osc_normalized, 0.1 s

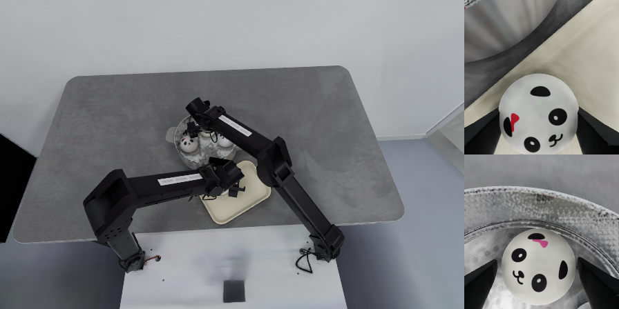R 487 74 29, 49 10 -87, 23 -97 1, 75. L 235 24 26, 38 -7 -92, -22 -97 -1, 60. Camera -98 -1 855, 49 -2 -87, -5 -100 0

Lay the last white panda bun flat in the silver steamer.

[-0.070, -0.046, 0.110, -0.006, 0.004, -0.012, -0.64, 0.000, 0.003, 0.039, 0.000, 0.000, 0.000, 0.14]
